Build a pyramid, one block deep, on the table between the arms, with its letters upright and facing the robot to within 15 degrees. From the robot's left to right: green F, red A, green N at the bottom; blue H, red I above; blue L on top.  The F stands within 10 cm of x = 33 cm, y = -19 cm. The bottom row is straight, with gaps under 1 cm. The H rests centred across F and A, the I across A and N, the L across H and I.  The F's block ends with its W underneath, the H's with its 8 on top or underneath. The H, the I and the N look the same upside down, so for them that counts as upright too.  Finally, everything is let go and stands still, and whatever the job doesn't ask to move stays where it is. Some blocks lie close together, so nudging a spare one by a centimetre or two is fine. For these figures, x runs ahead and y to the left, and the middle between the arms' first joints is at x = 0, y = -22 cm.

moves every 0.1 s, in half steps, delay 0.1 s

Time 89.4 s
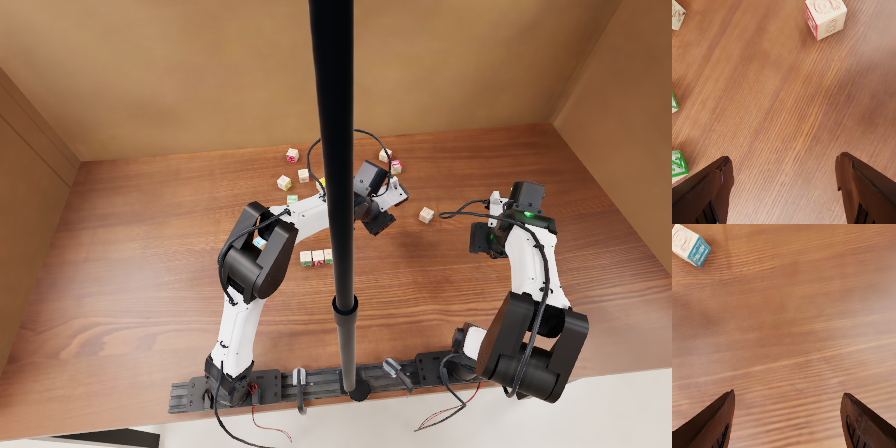C556 R582694362506590543599500486060 L524703391542581541553515416059

R508506499498506498500 L625492558522448440500
R506506497 L623500556521454442500
R506506497 L603514542516464453500
R506506497 L580528529511474465500
R506506497 L548518520506482478500
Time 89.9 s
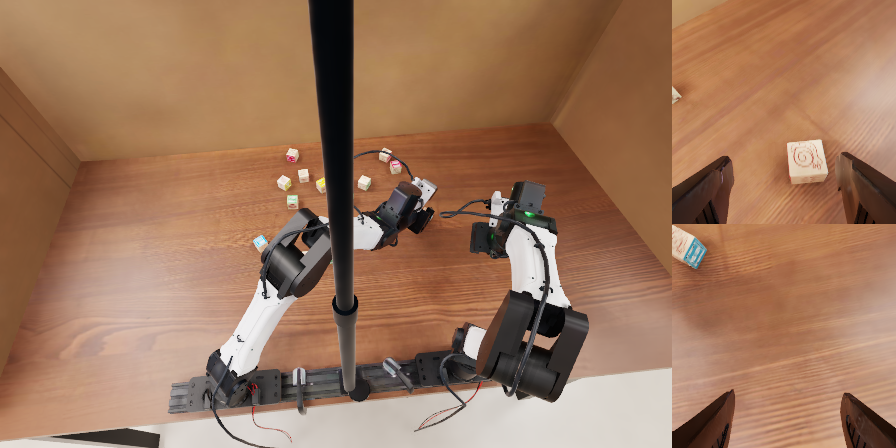C556 R583694362506590542599500484060 L553707402555549568576503435059

R504506496 L530500519505486484500
R502506496 L520474518505490486500
R500506498 L519460516507492487500
R498504498 L517464512505494490500
R498504496 L515470509505496492500
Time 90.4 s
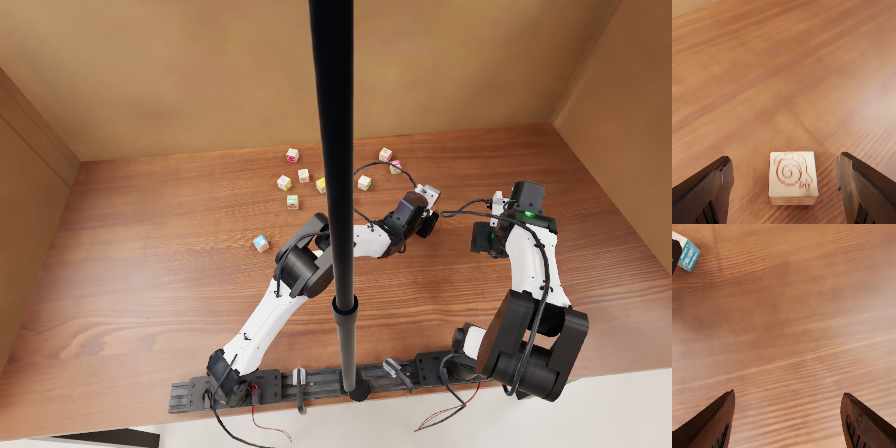C556 R584694362508590542598499483060 L556712403554545571580500440059

R498504496 L517470508505496492500
R498504498 L515472507505496492500
R498504498 L514478505503498494500
L506490503
L502496502
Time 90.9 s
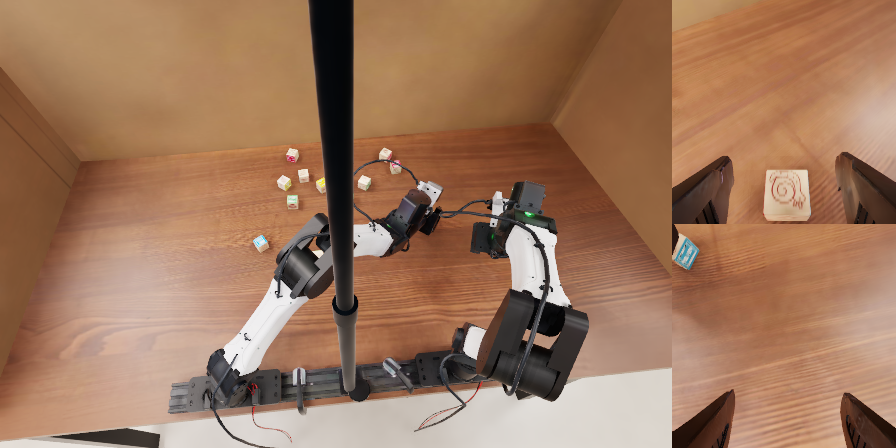C556 R584694362508591542598500483060 L558708404554542573581499441059

hold
hold
L500520500
L498540500
L498560500
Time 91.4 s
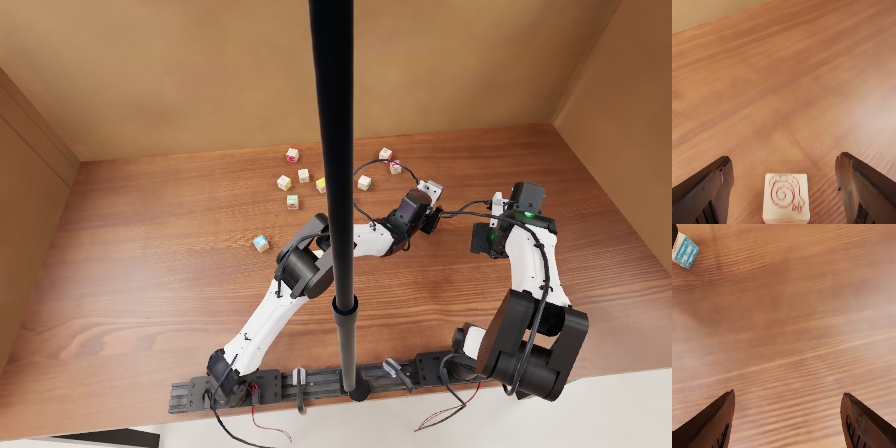C556 R584694362508591542598500483060 L558709404554541573581498441059

L498568500
L496560498
L496542500
L498518500
L500504502
